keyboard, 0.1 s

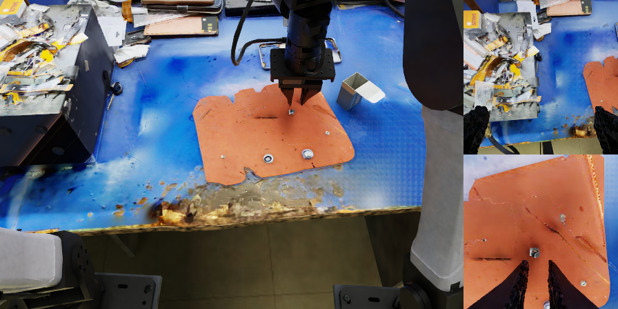R 102 504 436, 1 100 0, 100 -1 -5, 21. L -256 227 373, 4 87 49, 100 -1 -5, 94. Camera 545, -3 85 53, 100 3 0

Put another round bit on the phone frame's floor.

R> d1 f1
